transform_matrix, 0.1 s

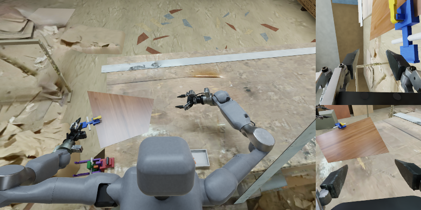R 607 -126 154, 19 88 -43, 98 -21 0, 87. L 464 529 106, 96 -3 -28, -28 0 -96, 50. Camera -113 31 1141, 57 -2 -82, 0 -100 2
right matrix: 0.090 0.977 0.192 0.607 0.424 -0.212 0.880 -0.126 0.901 0.002 -0.434 0.154; gripper: 0.087
left matrix: -0.031 -0.281 0.959 0.464 -0.999 0.003 -0.032 0.529 0.006 -0.960 -0.281 0.106; gripper: 0.050

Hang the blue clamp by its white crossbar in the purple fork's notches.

right matrix: 0.086 0.976 0.198 0.608 0.419 -0.216 0.882 -0.126 0.904 0.008 -0.427 0.157; gripper: 0.086
left matrix: -0.040 -0.228 0.973 0.456 -0.999 0.022 -0.036 0.544 -0.013 -0.974 -0.228 0.077; gripper: 0.051
